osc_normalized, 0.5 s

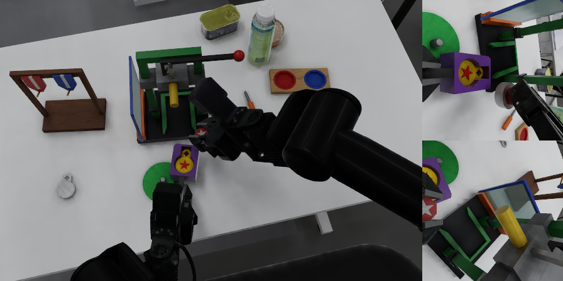R 480 -1 127, 43 51 -74, 76 -64 0, 26. L 386 58 51, 79 -22 -57, -27 -96 1, 12. Camera 136 32 900, 39 -6 -92, -16 -99 0

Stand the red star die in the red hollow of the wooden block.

[0.230, -0.330, -0.007, 0.006, 0.001, -0.298, 1.00, 0.002, 0.002, 0.000, 0.000, 0.000, 0.000, 1.00]
